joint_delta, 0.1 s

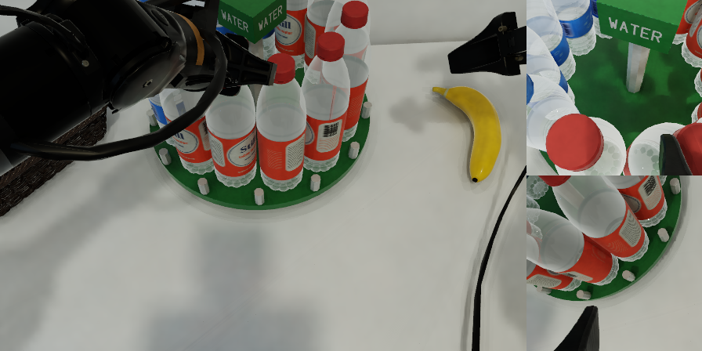R joints -13 84 -69 43 67 -46, 349 -224 251, 43 52 -73, 43 -83 -34, 100. L joints -46 86 -76 25 46 -35, 342 62 262, 65 -22 -72, -33 -94 -1, 29. Camera -8 10 587, 54 3 -84, -1 -100 -4

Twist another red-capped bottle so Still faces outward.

L510507482482498538489
